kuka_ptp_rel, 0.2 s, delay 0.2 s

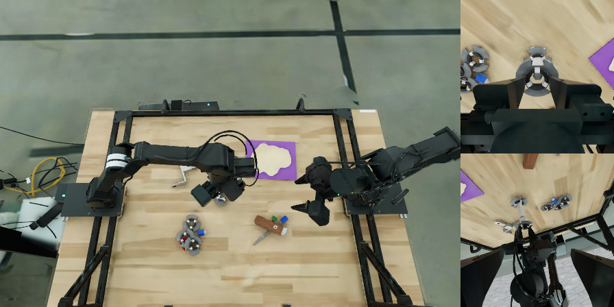R joints 22 58 61 -49 17 35, -56 -177 267, 2 72 -70, -94 26 24, 80. L joints -1 122 109 -77 -1 50, 16 46 125, 1 1 -100, 67 -75 0, 34. Camera -291 4 1042, 43 1 -91, -1 -100 -1

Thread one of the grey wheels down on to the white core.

L: PTP_REL {A1 -0.57, A2 0.34, A3 -1.19, A4 1.57, A5 -0.90, A6 0.12}
L: GRIP(0.0)
